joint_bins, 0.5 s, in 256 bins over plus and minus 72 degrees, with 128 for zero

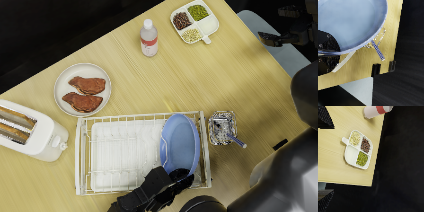R joints 32 -13 -23 -129 -7 38 30, 371 -345 206, 78 20 -59, 26 -97 2, 105. L joints 46 31 8 -121 -7 -3 -75, 112 150 167, -9 -81 -58, -99 -1 17, 5. Camera 107 256 1056, 25 -17 -95, -56 -83 0

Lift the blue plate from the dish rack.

130 123 129 128 121 127 122 255 118 130 128 146 148 123 114 0
